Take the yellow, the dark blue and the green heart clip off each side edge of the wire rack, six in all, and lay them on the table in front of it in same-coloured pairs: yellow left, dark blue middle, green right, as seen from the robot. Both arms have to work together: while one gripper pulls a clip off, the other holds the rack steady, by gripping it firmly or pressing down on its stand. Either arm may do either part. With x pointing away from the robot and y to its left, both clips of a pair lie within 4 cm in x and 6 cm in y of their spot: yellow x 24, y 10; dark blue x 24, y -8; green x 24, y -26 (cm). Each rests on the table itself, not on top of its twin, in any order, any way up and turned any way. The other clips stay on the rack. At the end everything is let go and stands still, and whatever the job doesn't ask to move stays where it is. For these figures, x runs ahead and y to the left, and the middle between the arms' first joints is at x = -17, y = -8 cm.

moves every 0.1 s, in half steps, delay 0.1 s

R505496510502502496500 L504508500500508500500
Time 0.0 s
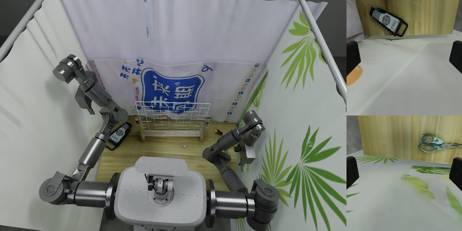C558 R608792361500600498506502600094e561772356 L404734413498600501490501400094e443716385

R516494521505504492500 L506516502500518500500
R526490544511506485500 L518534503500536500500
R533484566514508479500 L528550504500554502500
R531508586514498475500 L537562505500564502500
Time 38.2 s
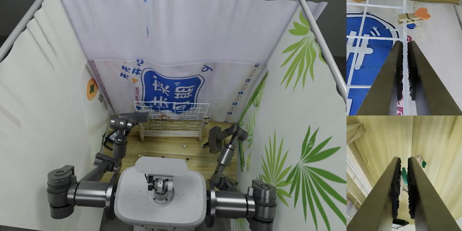C558 R565848397463593505493503400006e573802325 L452789438498572570400501495004e425796350

R474590448496488500495
R481576461498492500495e512522451
R488564475500496500495e517520461
R496562480
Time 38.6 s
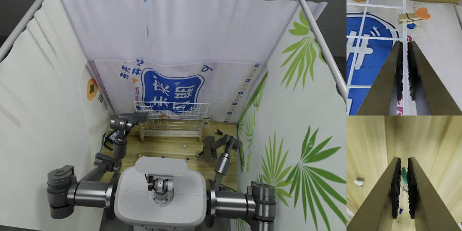C558 R560865389462593502499502400006e573807314 L452789438498572570400501495004e425796350

R499560484
R497544490
R498530494
R500516496498498500521e514504497
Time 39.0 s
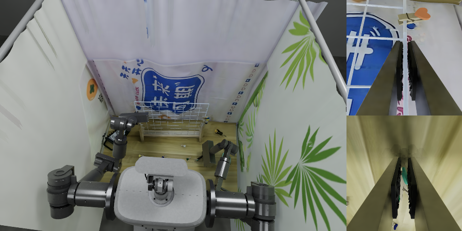C558 R559874386462593502500502400006e574809310 L452789438498572570400501495004e425796350

R502504498498498500521e512502501
R502500500500500500508
hold
hold
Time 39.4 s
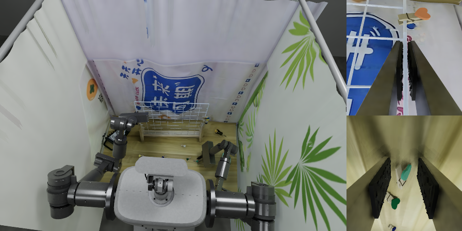C558 R559875386462592500500501400026e575809310 L452789438498572570400501495004e425796350

hold
R500488500
R500476500
R500472500
R500472500
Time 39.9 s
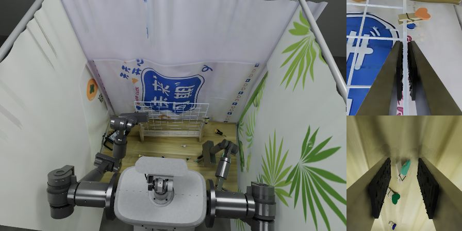C558 R560871386462593501500501400026e575809310 L452789438498572570400501495004e425796350

R500484500
R500496500e510502499
Re510502499
hold
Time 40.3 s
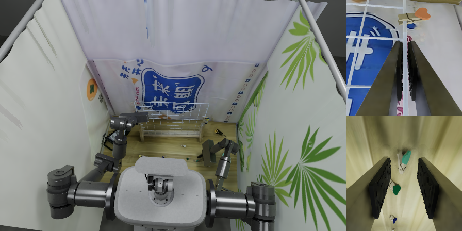C558 R559869386462592501500501400026e575809311 L452789438498572570400501495004e425796350

hold
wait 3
R510472521502502498500e496492520
R531404564504510496500e483472568
R550334594506520494500e471444613
